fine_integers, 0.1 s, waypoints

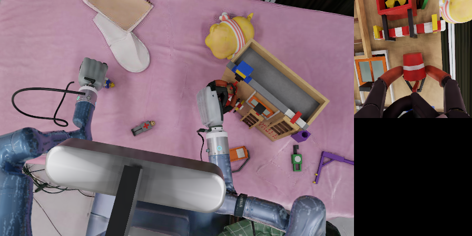R 504 -137 202, 70 -66 -27, 70 71 10, 33, tips 28 103 116, 23 131 140, 4 69 73, -14 77 67, -32 79 67. L 502 301 28, 2 25 -97, 100 -6 0, 42, tips -17 90 123, -3 127 150, 7 71 81, 25 77 72, 45 80 77. Camera 228 -36 1111, 18 4 -98, 20 -98 0
50367,-13739,20197,7748,17038,-4497,3317,2843,10268,11578,2259,13063,13982,365,6889,7334,-1360,7743,6749,-3249,7943,6739,50227,30112,2770,-21525,-20222,-2809,4247,-1711,8984,12341,-282,12676,15048,704,7141,8072,2472,7681,7157,4512,7966,7710

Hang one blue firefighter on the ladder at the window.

50317,-13811,20183,7809,16991,-4588,0,2845,10205,11667,2259,13042,13979,365,6889,7333,-1360,7743,6749,-3248,7945,6726,50143,30388,1613,-21673,-20174,-2695,4209,-1717,9071,12234,-276,12561,15024,704,7141,8072,2474,7678,7166,4512,7966,7708
